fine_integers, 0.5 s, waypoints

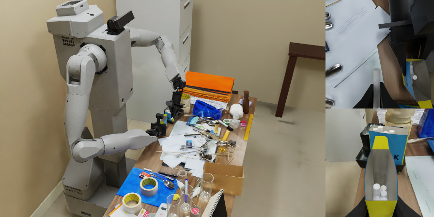R 320 114 39, 0 96 -29, 100 0 0, 25. L 385 125 118, -3 -45 -89, -99 14 -4, 8. Camera 890 -1451 1310, -28 78 -56, 94 34 0
32035,11364,3903,-14209,-14260,-10541,2540,38467,12454,11811,18052,-21085,4733,809

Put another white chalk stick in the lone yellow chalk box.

32089,11361,3910,-14191,-14206,-10643,2225,33748,13401,11184,19283,-19728,4796,398
